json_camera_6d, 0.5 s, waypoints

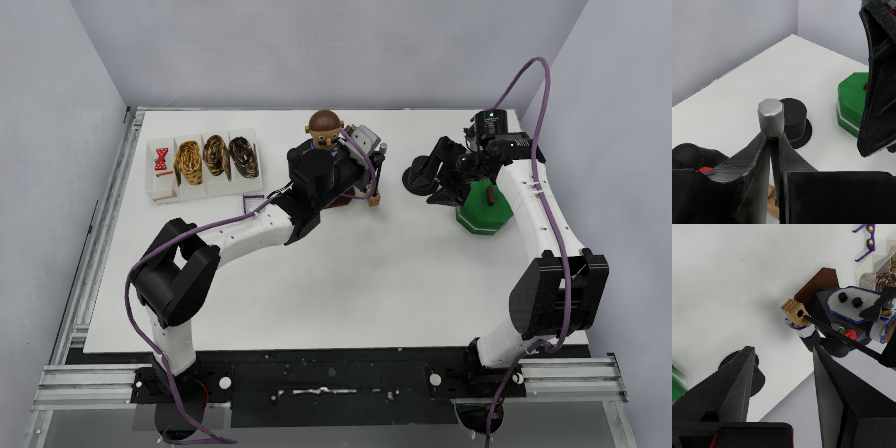R 187 -74 929, -47 3 88, -76 -53 -38, 53. L 92 -142 907, 73 -60 33, 68 64 -34, 7. Camera 962, 3 -50 -87
{"right": {"position": [0.187, -0.074, 0.929], "rotation": [-0.460, 0.844, -0.276, -0.756, -0.535, -0.378], "gripper": 0.053}, "left": {"position": [0.092, -0.142, 0.907], "rotation": [0.011, -0.479, -0.878, 0.683, 0.645, -0.343], "gripper": 0.007}}

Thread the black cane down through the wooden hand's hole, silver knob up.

{"right": {"position": [0.187, -0.074, 0.929], "rotation": [-0.460, 0.844, -0.276, -0.756, -0.535, -0.378], "gripper": 0.053}, "left": {"position": [0.091, -0.137, 0.916], "rotation": [0.012, -0.481, -0.877, 0.682, 0.645, -0.344], "gripper": 0.000}}
